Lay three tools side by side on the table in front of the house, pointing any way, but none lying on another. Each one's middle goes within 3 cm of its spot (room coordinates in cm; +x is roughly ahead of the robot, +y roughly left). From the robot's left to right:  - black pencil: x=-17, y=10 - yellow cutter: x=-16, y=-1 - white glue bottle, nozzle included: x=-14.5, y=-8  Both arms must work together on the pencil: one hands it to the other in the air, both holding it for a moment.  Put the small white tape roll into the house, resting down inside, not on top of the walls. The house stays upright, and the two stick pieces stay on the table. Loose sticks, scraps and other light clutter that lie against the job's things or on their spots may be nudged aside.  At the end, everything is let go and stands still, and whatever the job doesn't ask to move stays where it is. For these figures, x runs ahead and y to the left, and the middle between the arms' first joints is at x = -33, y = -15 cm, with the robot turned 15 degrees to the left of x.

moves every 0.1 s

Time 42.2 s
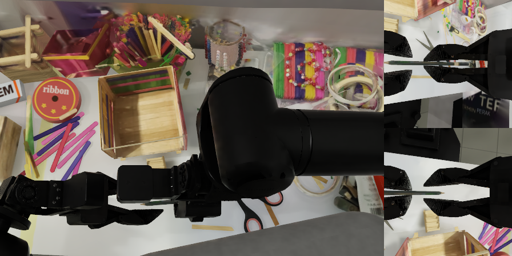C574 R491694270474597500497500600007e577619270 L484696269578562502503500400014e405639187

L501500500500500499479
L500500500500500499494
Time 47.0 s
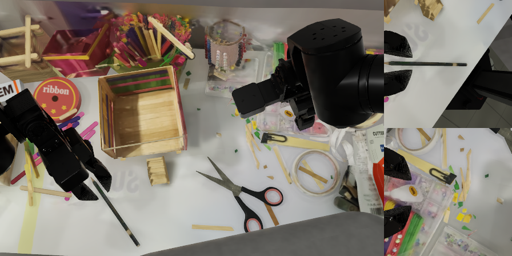C574 R553715320512599504467500595045e590591276 L451721275532586459420501440021e397634234

R498511499 L493473499e481481500
R498506500 L480460502500498501500
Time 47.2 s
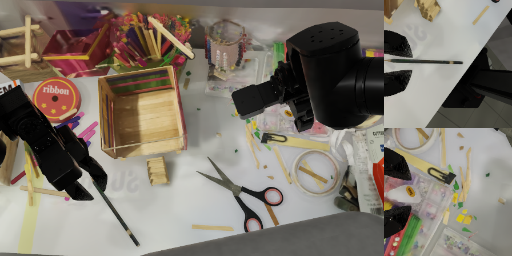C574 R553716319512599504468500595045e589592276 L449714275532585459421500439021e392630233

R498502500 L472453504501495501500
R498500501500499501460 L463454508502491501500
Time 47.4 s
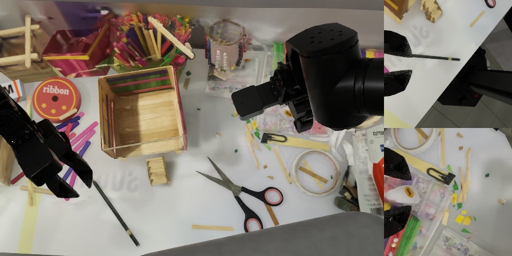C574 R552717319512599504468500595041e589593276 L443705276534586461424501435022e386623231

R498500501500499501460 L460458509502490501500
R500500501500500500464 L466469507501492502500
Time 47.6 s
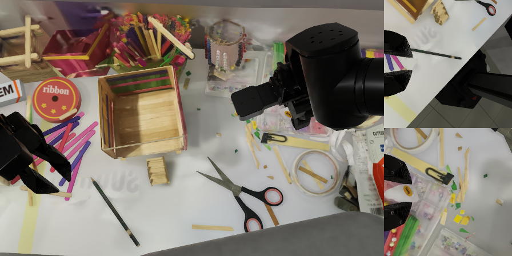C574 R552717319511599504467500594031e589593276 L436697278536586464428501430022e381615228

R500500501501500500470 L475477505500494502500
R500500501500500500470 L489488502500497500500e492480500
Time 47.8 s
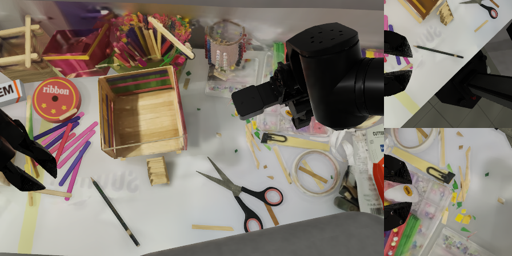C574 R552717320511599504467500594031e589593276 L432693278537586466431500428022e378610228

R499500500500500500470 L495496501e496490501
hold
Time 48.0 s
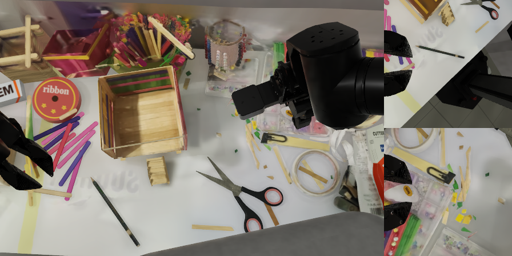C574 R553717320511599504468500595031e589593276 L431693279537587466431501428022e378608228

hold
hold
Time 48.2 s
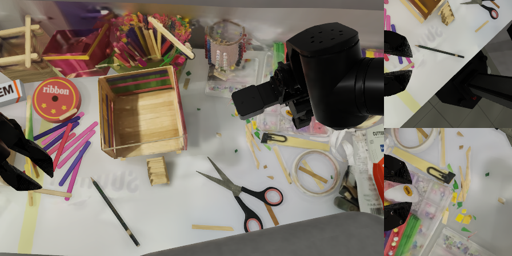C574 R552717320511599504467500595031e589593276 L431693278537587466431500428022e378608228

hold
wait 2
R488497495
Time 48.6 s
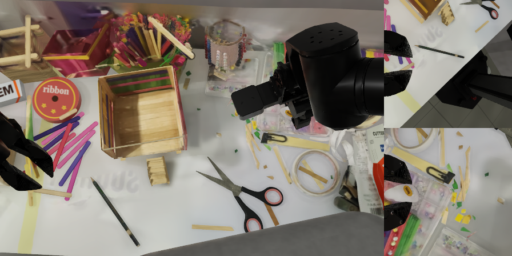C574 R552716319512599505468500595031e589593276 L431693278537587466431501428022e378608228

R477495491
R465491486
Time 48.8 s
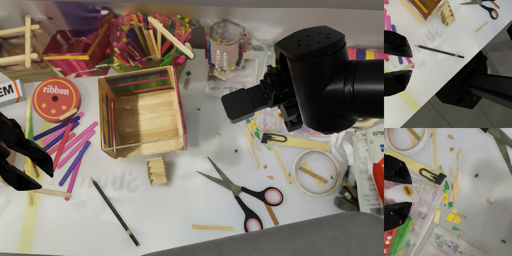C574 R547715317512599505468500595031e586593277 L431693278537587466431501428022e378608228

R464489484
R466477475500505501490
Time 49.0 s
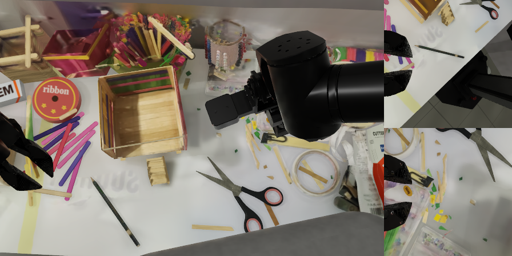C574 R540712313512599504470500595031e584592278 L431693278537587466431501428022e378608228

R471467467500512501490
R471478467501524503490
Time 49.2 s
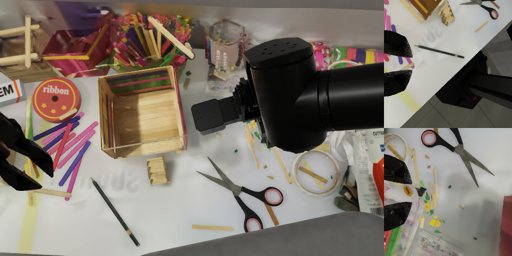C574 R537707308513599503477500597031e583592278 L431693278537587466431501428022e378608228

R470494470501534504490e492557488
R469504464499538504490
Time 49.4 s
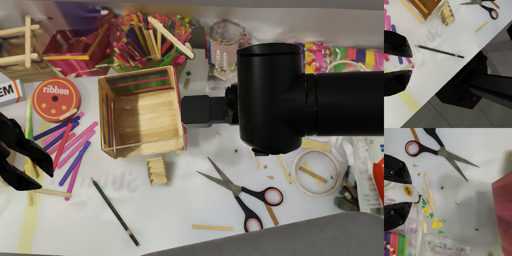C574 R531706301512599503506497600031e581603276 L431693278537587466431501428022e378608228

R466505464499539505490
R469501467501544503490e488523494
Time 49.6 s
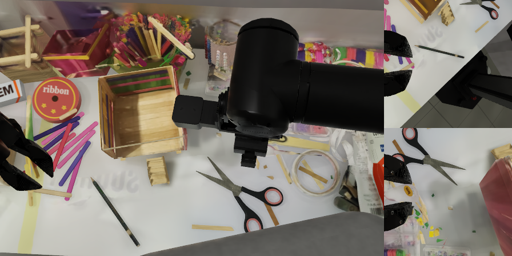C574 R527707297509600501521497598031e579608275 L431693278537587466431501428022e378608228

R467500460501552503490e501521491
R463498455500560503490e513524486
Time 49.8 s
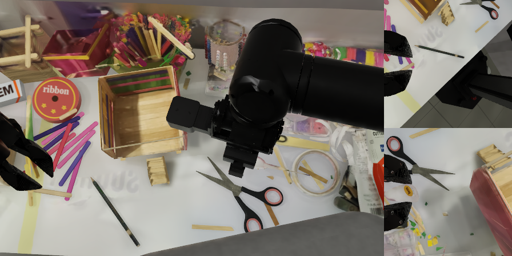C574 R520709292503600501536497593031e579610274 L431693278537587466431501428022e378608228

R467496453499568500490e522528479
R477497450496573497490e528533473
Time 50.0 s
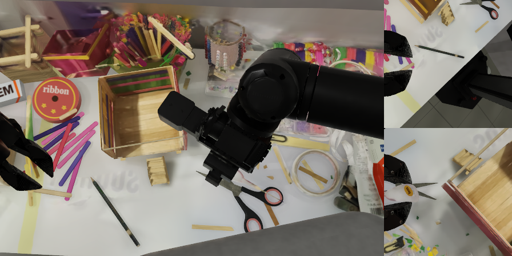C574 R513708289497600503554499584031e580613273 L431693278537587466431501428022e378608228

R487500446493572494490e528537468
R491512448492563494490e518539468
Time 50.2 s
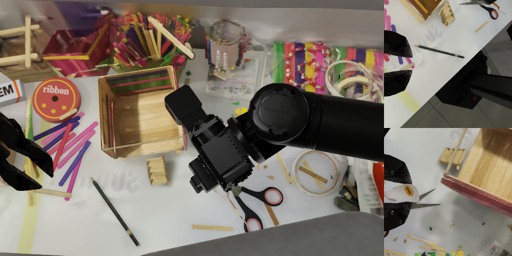C574 R508708281499600502588500547031e585620267 L431693278537587466431501428022e378608228

R486521456493553497490e506539470
R484528472495537499490e494530480
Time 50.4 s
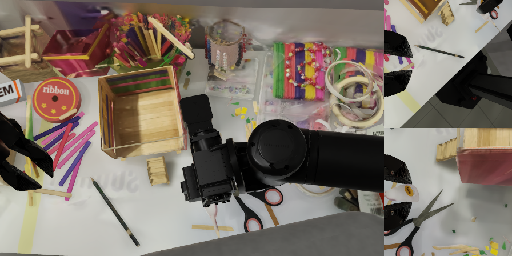C574 R505712275500600499599500515031e586626262 L431693278537587466431501428022e378608228

R485531489497521500490
R492523501499508500490
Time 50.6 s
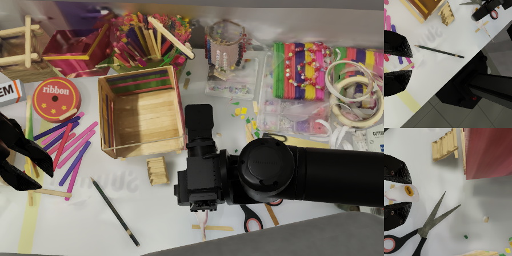C574 R502718273500600497600500503031e584630260 L431693278537587466431501428022e378608228

R499516501
R502508500
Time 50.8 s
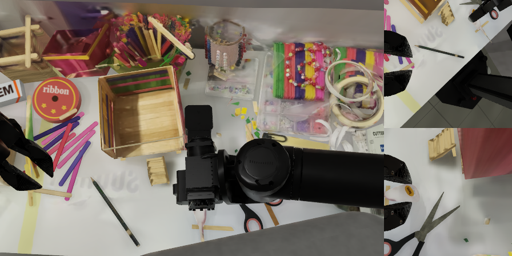C574 R502720274500600497600500502031e583630260 L431693278537587466431501428022e378608228

R501504499e499496504
R502502499e499495505
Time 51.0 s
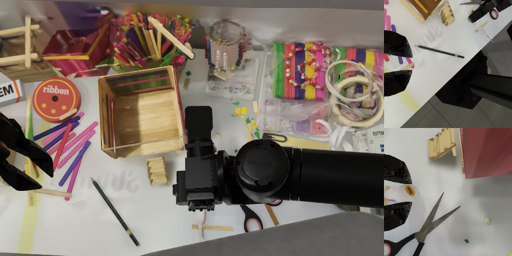C574 R502721273500600497600500502031e583630261 L431693278537587466431501428022e378608228

R502501500
R502501501
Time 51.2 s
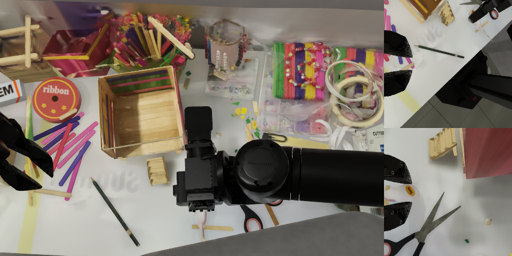C574 R502721273500600497600500503031e583629261 L431693278537587466431501428022e378608228

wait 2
R501501500500500499516
R501501500500500499516
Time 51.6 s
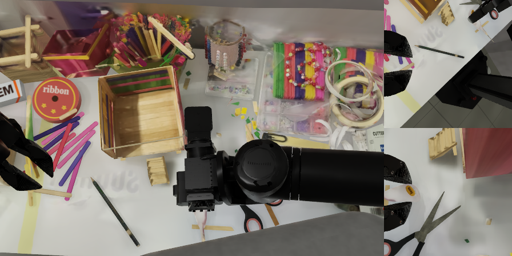C574 R502721273501600497600500503035e582629261 L431693278537587466431501428022e378608228

R501500500500500500514
R499499501500500501506
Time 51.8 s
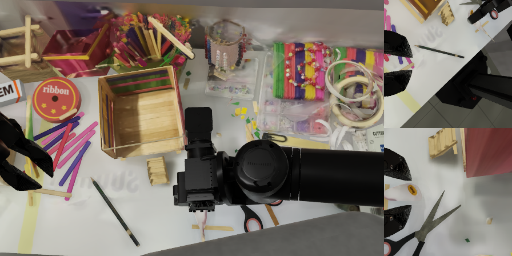C574 R502721273500600497600500503044e582629261 L431693278537587466431501428022e378608228

hold
hold
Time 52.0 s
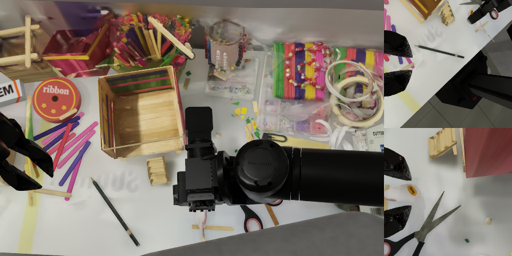C574 R502721273500600497600500503045e583629261 L431693278537587466431501428022e378608228

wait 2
R501485501
R502470501500499500500
